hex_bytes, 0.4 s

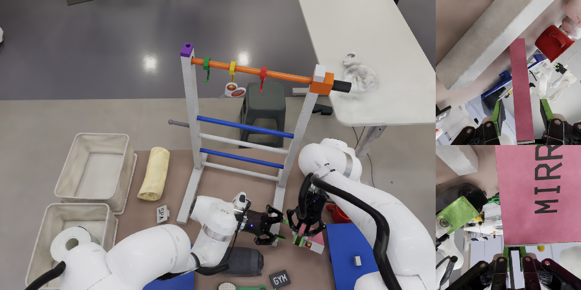R 255 1073 332, -32 59 -74, 91 -1 -41, 16. L 230 1132 386, 91 40 -9, 33 -60 73, 55. Camera 1233, 0 84 55, 100 0 0

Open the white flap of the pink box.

800800800800800800FF180A80494F8077F083B5F5
